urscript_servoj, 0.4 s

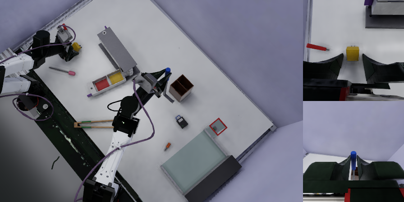R joints 29 87 73 25 23 -9, 462 -127 382, 98 11 17, 9 -99 8, 18. L joints 22 69 15 19 22 15, 290 361 33, 85 -7 -53, -8 -100 1, 64. Camera 199 -348 1356, 15 18 -97, 75 -66 0
servoj([0.5033, 1.5204, 1.2750, 0.4307, 0.3985, -0.1582]) # right
rq_move(202) # right
servoj([0.3907, 1.2014, 0.2611, 0.3275, 0.3893, 0.2562]) # left
rq_move(66) # left

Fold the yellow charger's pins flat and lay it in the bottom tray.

servoj([0.4416, 1.7259, 1.4689, 0.5649, 0.4107, -0.1302]) # right
rq_move(255) # right
servoj([0.3907, 1.2014, 0.2629, 0.3275, 0.3893, 0.2563]) # left
rq_move(67) # left
